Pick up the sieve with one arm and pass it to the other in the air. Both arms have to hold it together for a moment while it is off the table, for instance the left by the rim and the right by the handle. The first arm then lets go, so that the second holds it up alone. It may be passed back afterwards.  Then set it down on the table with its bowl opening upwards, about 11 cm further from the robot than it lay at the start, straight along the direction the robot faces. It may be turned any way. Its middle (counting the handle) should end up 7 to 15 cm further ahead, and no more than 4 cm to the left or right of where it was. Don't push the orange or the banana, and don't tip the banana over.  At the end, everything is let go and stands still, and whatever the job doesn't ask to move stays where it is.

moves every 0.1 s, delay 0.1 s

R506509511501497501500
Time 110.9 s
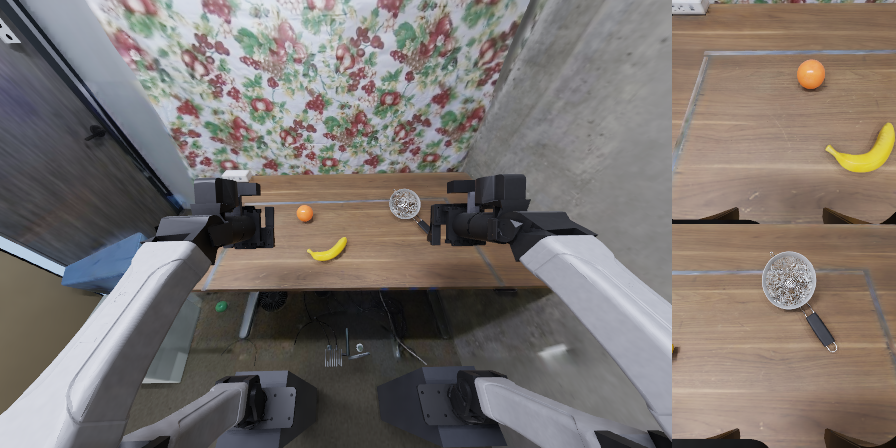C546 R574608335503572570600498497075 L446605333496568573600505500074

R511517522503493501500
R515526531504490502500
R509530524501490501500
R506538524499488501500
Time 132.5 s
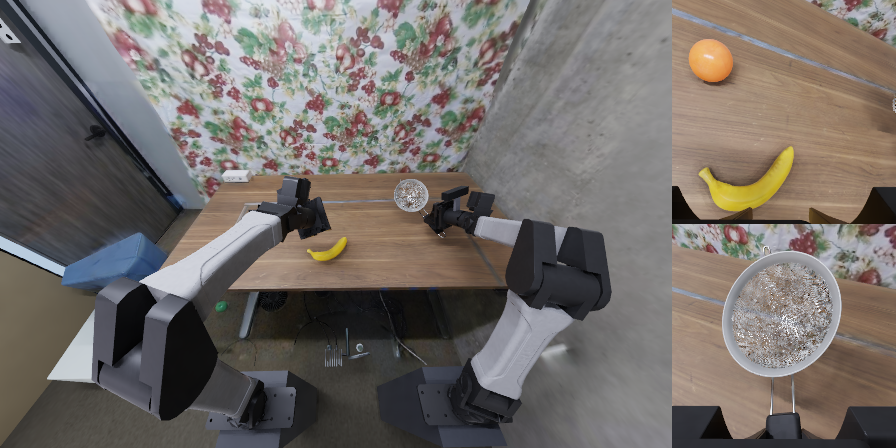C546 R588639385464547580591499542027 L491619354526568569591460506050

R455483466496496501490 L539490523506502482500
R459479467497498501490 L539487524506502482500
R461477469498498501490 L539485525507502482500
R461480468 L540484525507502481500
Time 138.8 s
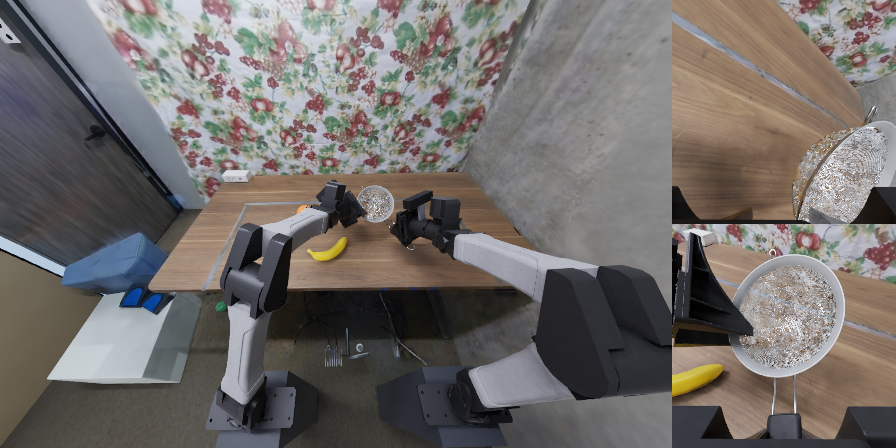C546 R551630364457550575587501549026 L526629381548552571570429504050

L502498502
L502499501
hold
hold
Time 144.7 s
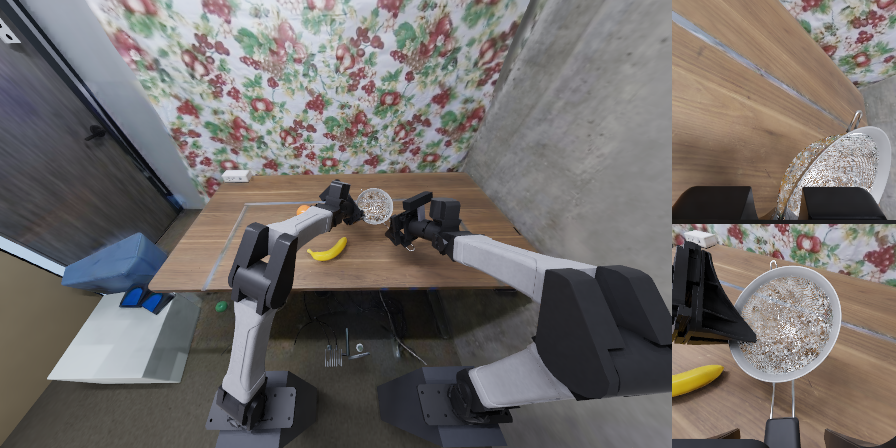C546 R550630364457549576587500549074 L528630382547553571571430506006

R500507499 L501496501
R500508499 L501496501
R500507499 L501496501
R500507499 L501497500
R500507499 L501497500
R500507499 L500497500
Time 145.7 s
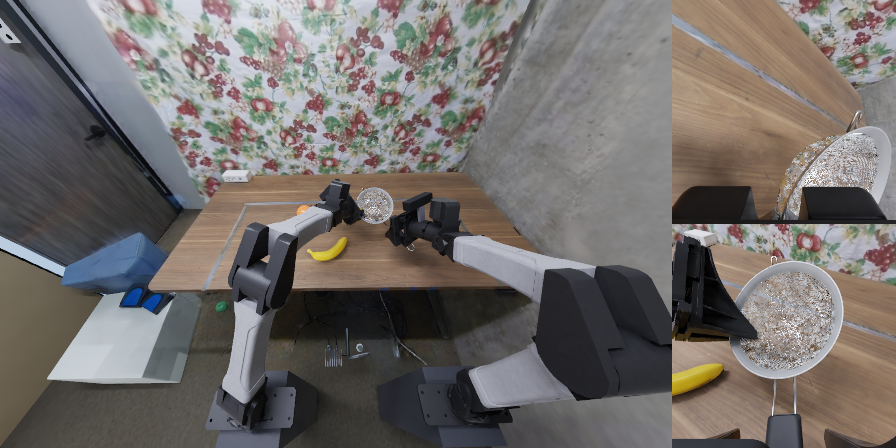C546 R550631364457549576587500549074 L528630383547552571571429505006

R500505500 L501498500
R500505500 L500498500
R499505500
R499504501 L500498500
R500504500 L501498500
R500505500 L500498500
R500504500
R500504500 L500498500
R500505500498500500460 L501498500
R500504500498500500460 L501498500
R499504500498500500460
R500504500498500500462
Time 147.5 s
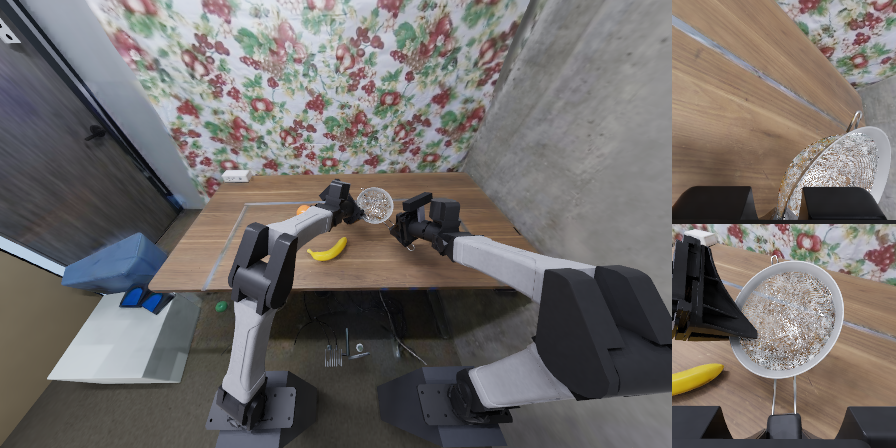C546 R550631364457549576587500549027 L529630383547552571570429505011

R500504500 L499499500501500500539
R500504500 L499503498500500501517
R499504500 L498505497
R500501500 L498507496
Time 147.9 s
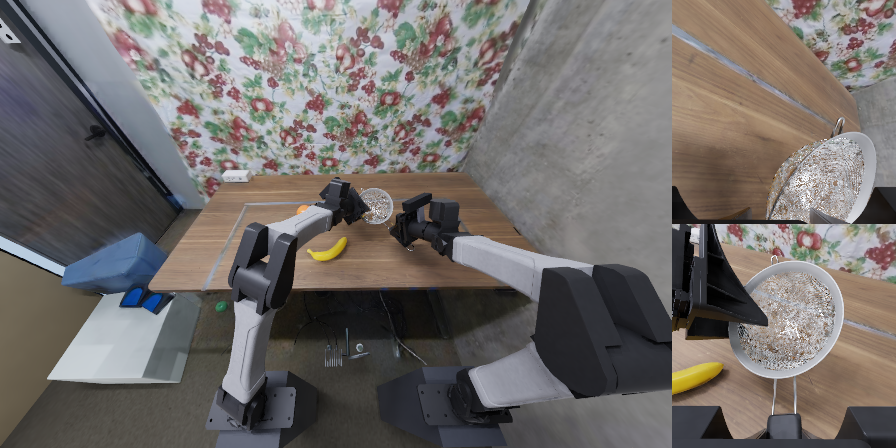C546 R550632364457550575587501549027 L529628384548550572569428504050

R500500500 L497507496
L498507496
L497507496
L489500486
L481492476
L481491473
L476482470
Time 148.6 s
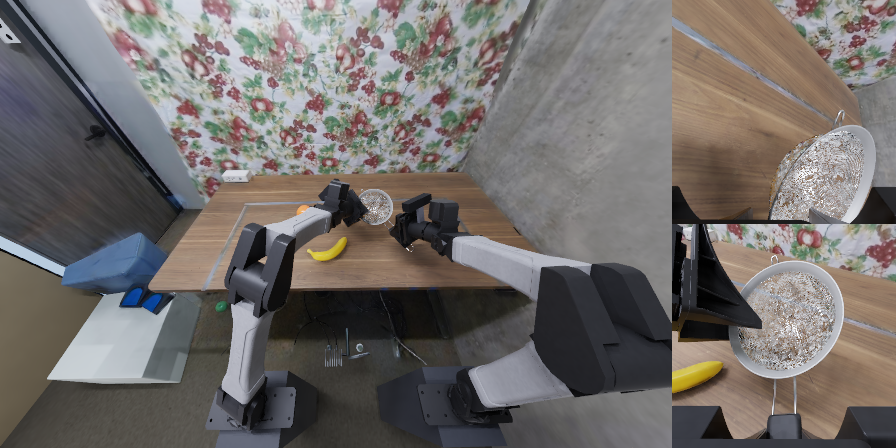C546 R550632364457550575587501549027 L528628381547551572570428505050

L471478470
R499498501 L472487472
R508500514501504500490 L469494475
R517502526502508500490 L467502475498502503500
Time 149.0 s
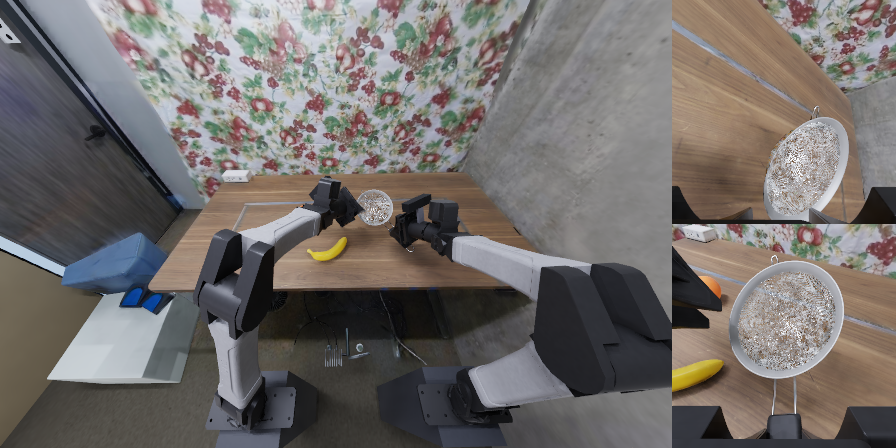C546 R550633363457551575587501549027 L521619375547548574568427504050

R524503537503512500490 L463508472496502503500
R522497533504511500490 L470507477497502503500
R525492537507512500490 L471503478498503503500
R525487542509512501490 L470503476499504503500
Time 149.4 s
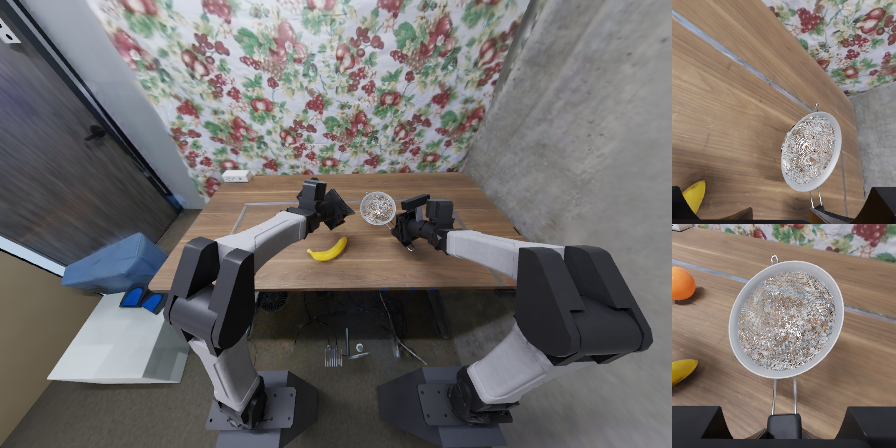C546 R556639370464555575591502541027 L511618370546549574568427506050

R528488548510514501490 L465504472498504503500
R524488539509511501490 L471506476498503503500
R525489539509512500490 L471505476499503503500
R525488541509512500490 L471507473498504503500
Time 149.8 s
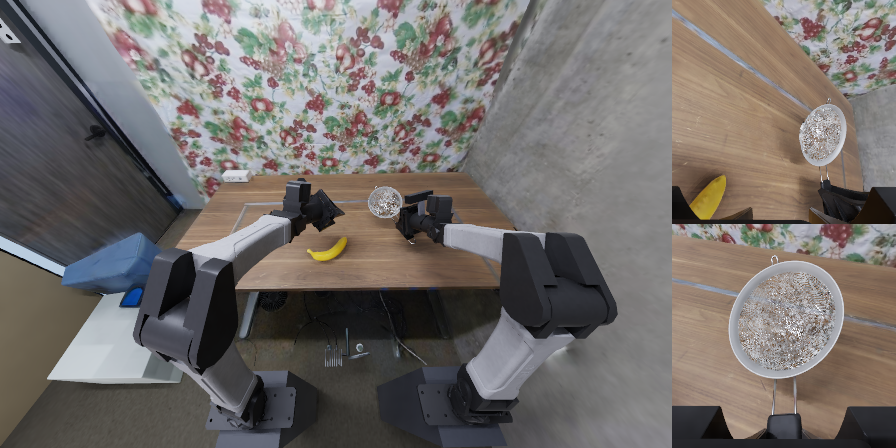C546 R563641380473554580595501532027 L502616367546548575568427506050

R528489548509514500490 L466509470497504503500
R524488539509512500490 L472507476498503503500
R526489538508512500490 L484509480497504503500
R528490539508513500490 L495513481496505503500
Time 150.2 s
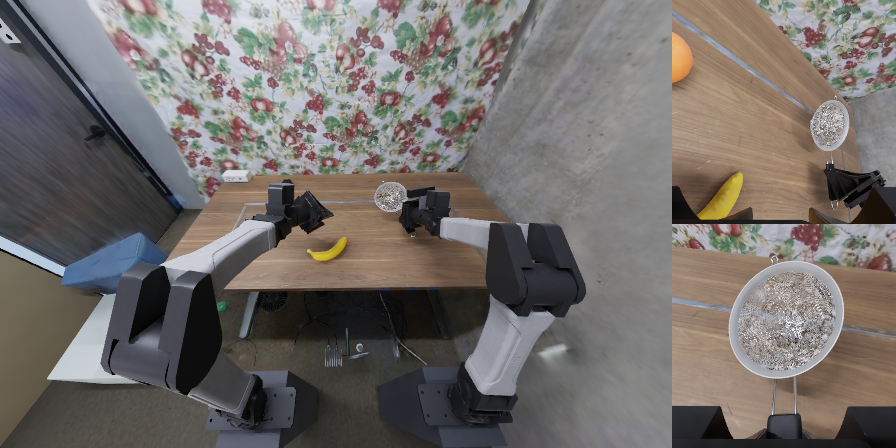C546 R569643390482553583598500522027 L493614364545547576568426505050

R530491546508514500490 L499516482495504503500
R526492535507512500490 L499517482495504503500
R526494534507512500490 L499517483495503503500
R527495535506513500490 L498517483495503503500
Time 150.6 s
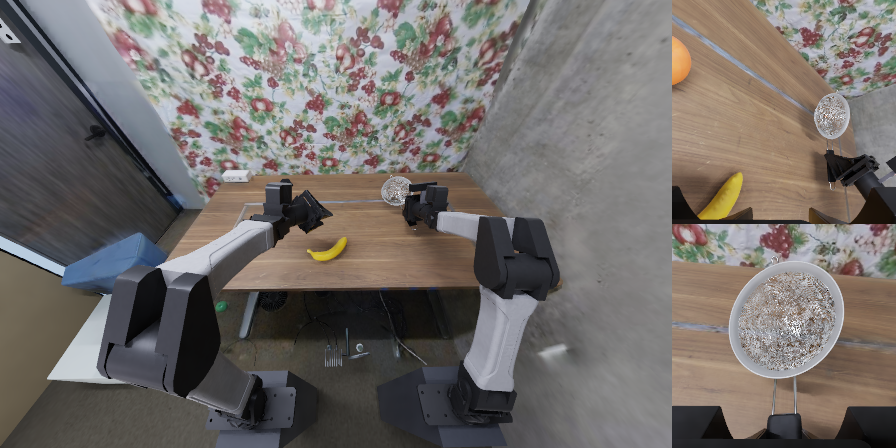C546 R576644401491551586599498511027 L493614363547547575568426504050

R530496542507514500490 L498515484495503503500
R525495531505512500490 L498515484495503503500
R524504527504511501490 L499515484495503503500
R522510526503510501490 L499515484495503503500
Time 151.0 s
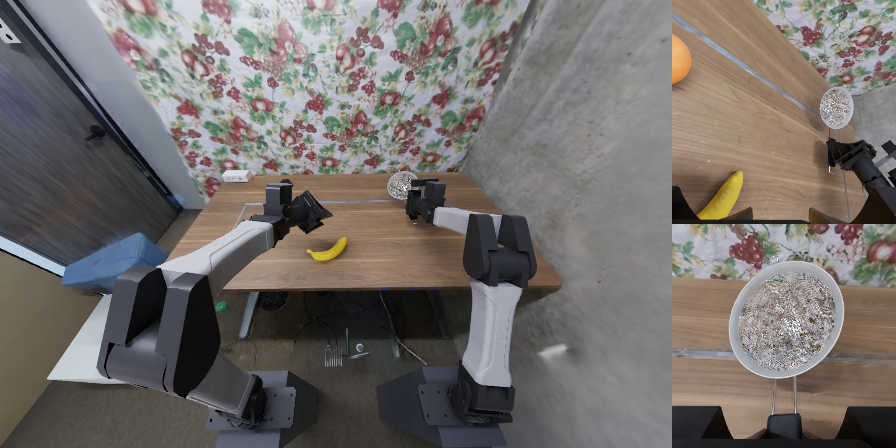C546 R582644412500547588600497501027 L493614363547547575568426504050

R519513526502509501490 L498515484495503503500
R515518520501507501490 L498515484495503503500
R511516514501505501490 L498515484495503503500
R508513512501504500490 L498515484495503503500
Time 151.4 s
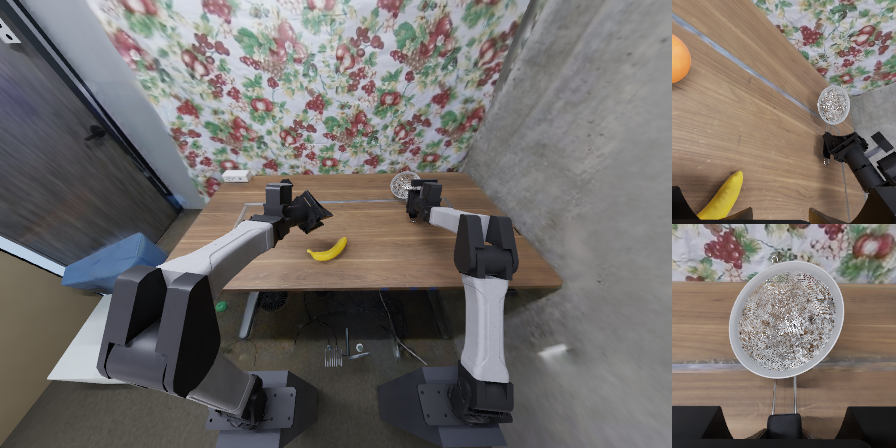C546 R585651419505547588600498495027 L493614363547547575568426503050

R507507510502503500490 L498515484495503503500
R506504510503503500490 L498514486495502503500
R505502509503502501490 L499510489496501502500
R505501510503502501490 L499505494
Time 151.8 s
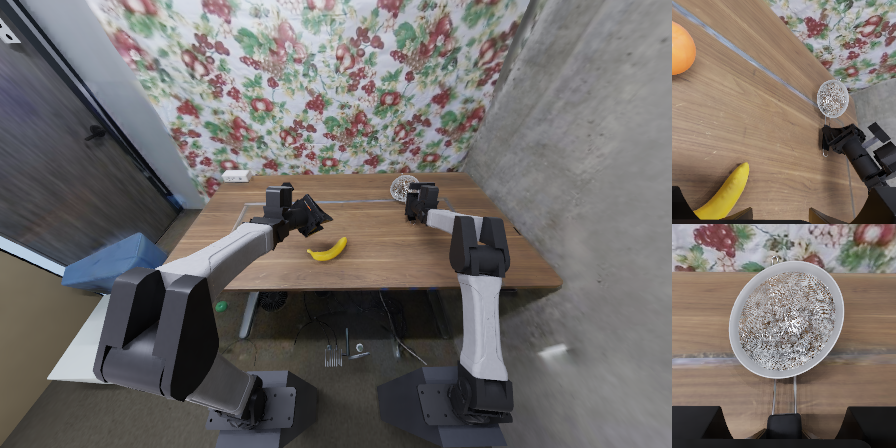C546 R586656420506548588600497494027 L493617360548550572569428504050

R504501510504502501490 L500502496
R504503509503502500490 L500502497
R504506508503502500490 L500502497
R504507508503502500490 L499502498
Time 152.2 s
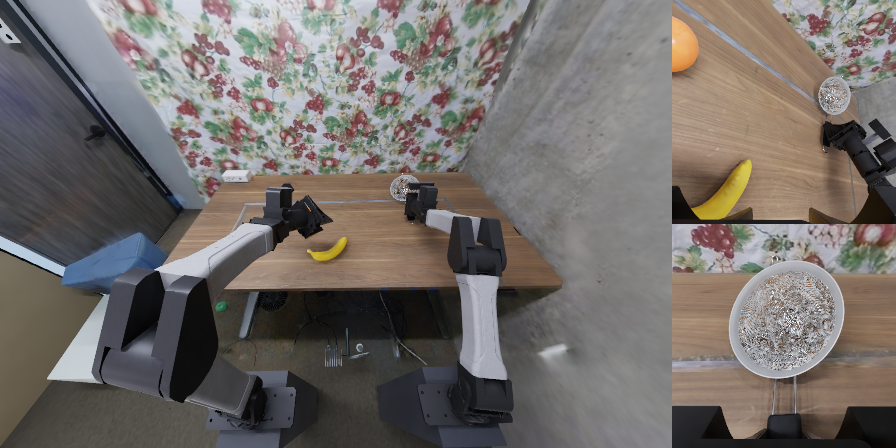C546 R586656422507547588600497494027 L493617359547550572569428505050

R504506506 L499502498
R503505504 L500502497
R503505503 L500502497
R503505503 L500502497
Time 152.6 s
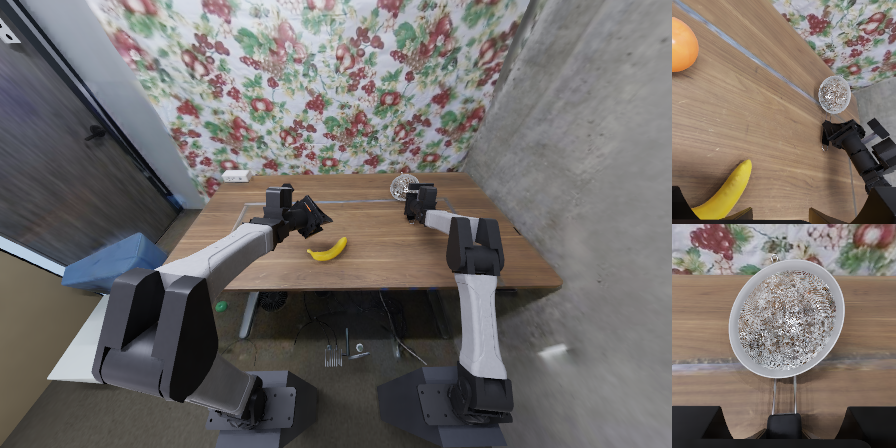C546 R586657423507546589600497494027 L493617359547550572569428505050

R503505503 L500502497
R503504503 L500502497
R503504503 L499502498
R503505503
R503504503
R503505503
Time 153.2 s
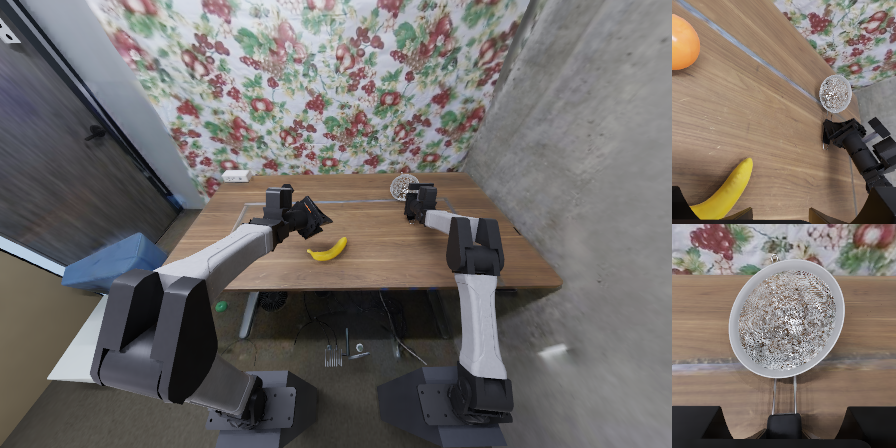C546 R586657423507546589600497494027 L493618359547551572569428505050

R503504503
R503504503
R503505502
R503505503501501501537
R503504503501501501537
R503504503501501501534
R503503503501501501513
R503502503
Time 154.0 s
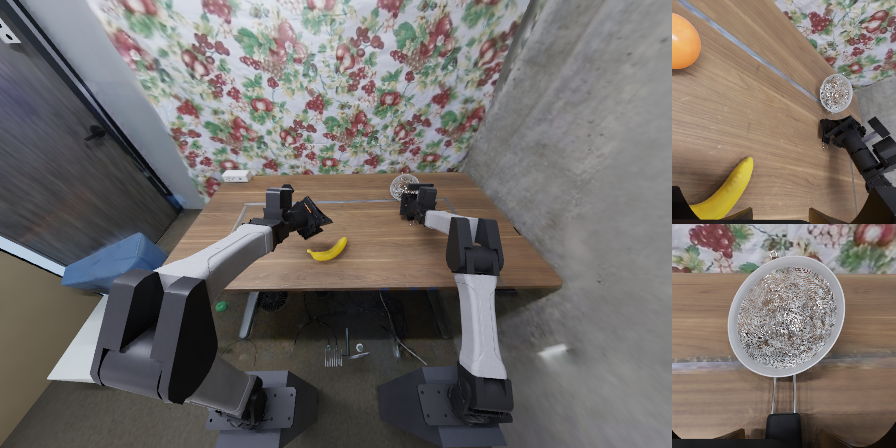C546 R586657423507546588600497494062 L493618359547551572570428505050

R503501503
R503502502
R503502502
R502483493503501500500
R502463484505501500500
R501457471505501500500
R501446466507501500500
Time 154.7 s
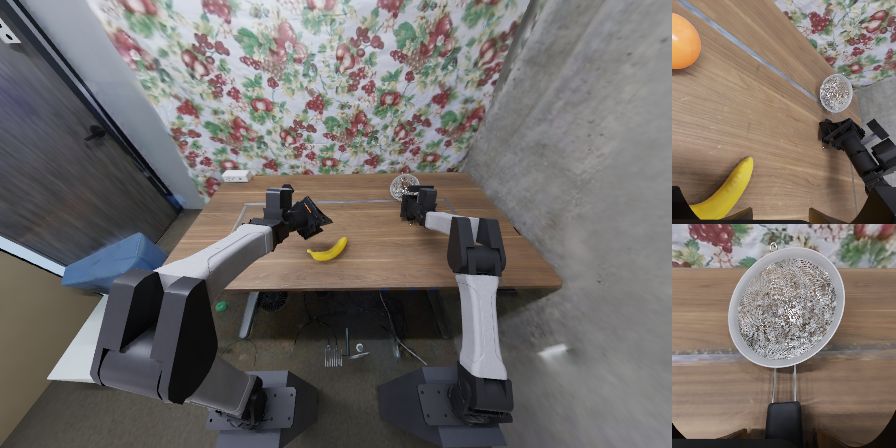C546 R586658417507549587600498494062 L493618359547551572570428505050

R501442467509501500500
R502450480510501499500
R502459477509501500500
R502468471508501500500
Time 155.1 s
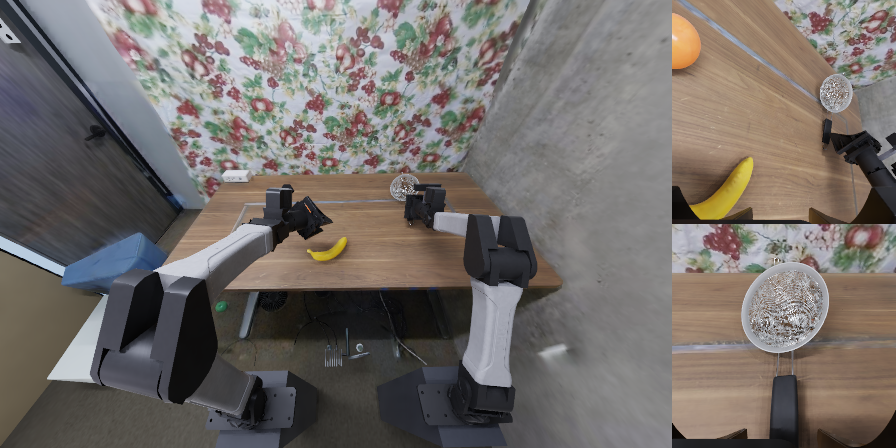C546 R585647408507546588600498494062 L493618359547551572570428505050

R501474459506501500500
R502473472507501500500
R502468477509501500500
R502467480509501499500
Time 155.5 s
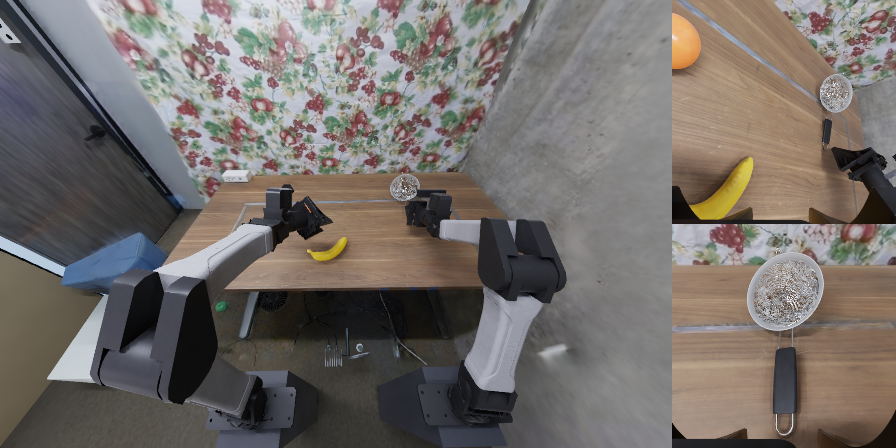C546 R585646396507548587600498494062 L493618359547551572570428505050

R502471475508501500500
R502473478508501500500
R502475483508501500500
R502478486507501500500
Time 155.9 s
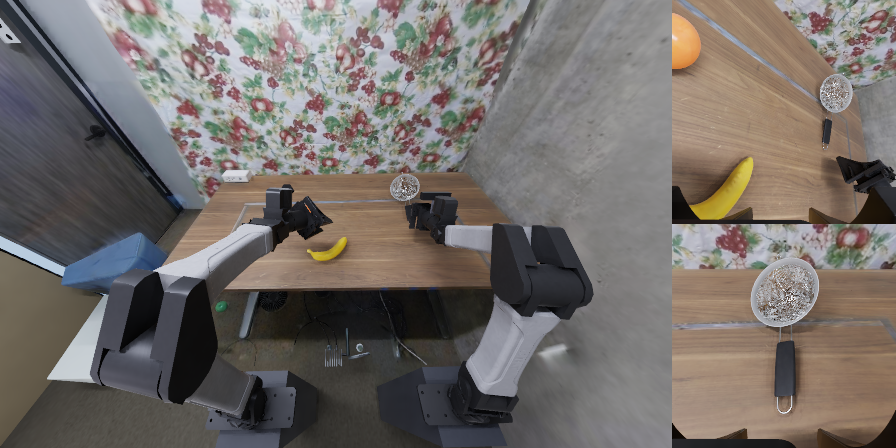C546 R584643388507547588600498493062 L493618359547551572570428505050

R503479491507501500500
R503483493506501500500
R503486495506501500500
R503489494505501500500
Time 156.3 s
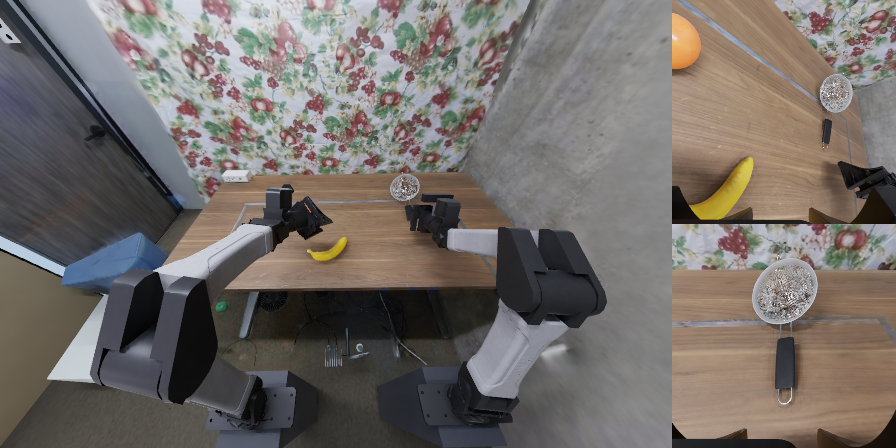C546 R584643385507547588600498493062 L493618359547551572570428505050

R503490494504501500500
R503490494504501500500
R503487496505501500500
R503486497505501500500
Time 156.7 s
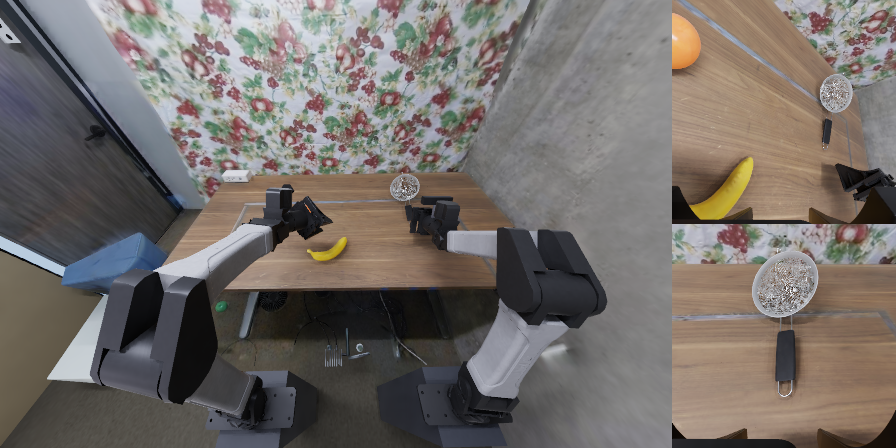C546 R584645384507549587600498493062 L493618359547551572570428505050

R503484498506501500500
R503483499506501500500
R503483499506501500500
R503482499506501500500
R503482499506501500500
R504482499506501500500
R504482499506501500500
R503482499506501500500
R503483499506501500500
R503483499506501500500
R503483499506501500500
R503483499506501500500
R503482499506501500500
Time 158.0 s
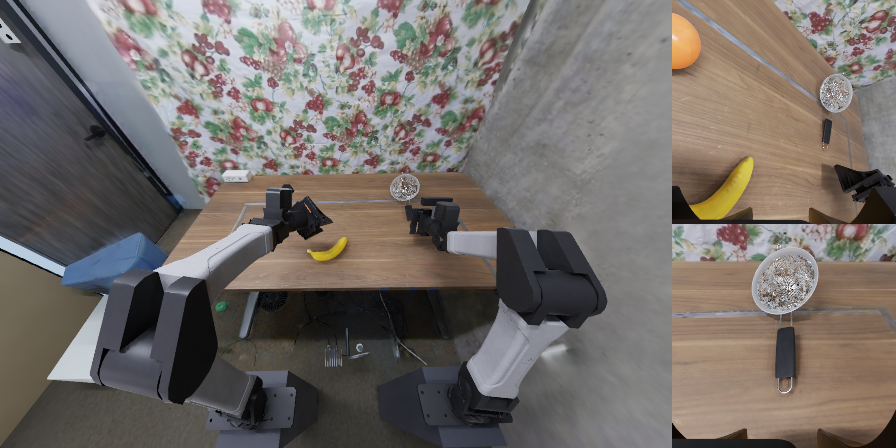C546 R584645383507548587600498493062 L493618359547551572570428505050

R503484500506501500500
R502488502504501500500
R501494501
R501497500
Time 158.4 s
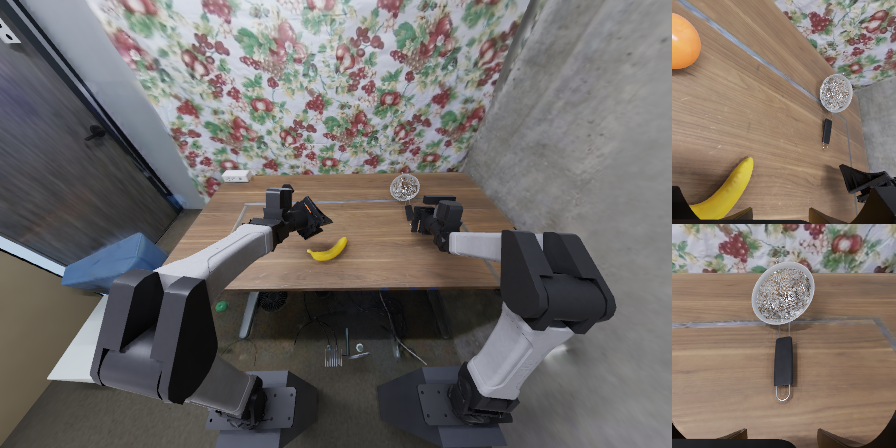C546 R584642384507545589600498493062 L493618359547551572570428505050

R501497499
R501498499
R501497499
R501497500
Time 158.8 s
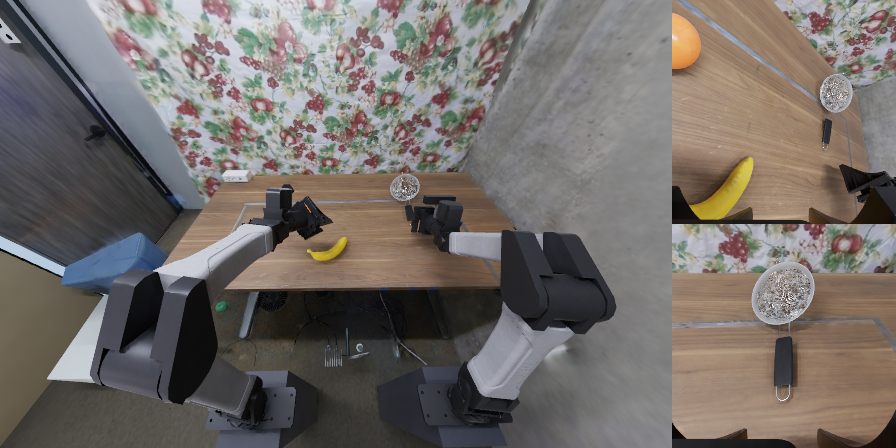C546 R584642384507545589600498493062 L493618359547551572570428505050

R501498500
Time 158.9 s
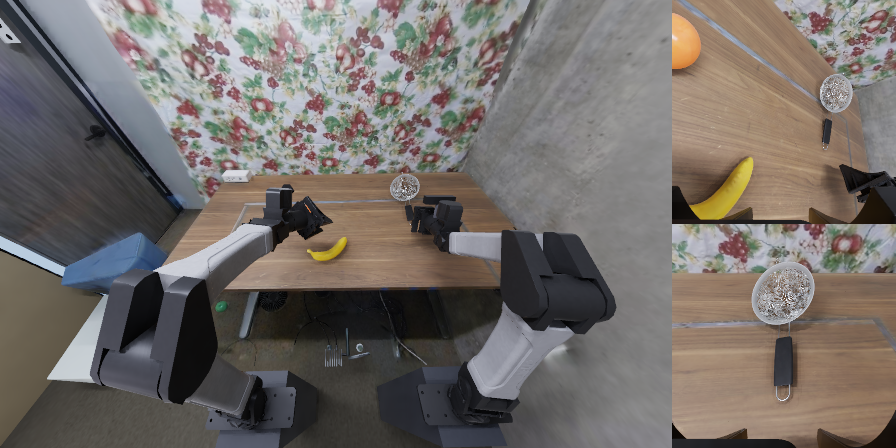C546 R584642384507545589600498493062 L493618359547551572570428505050

done
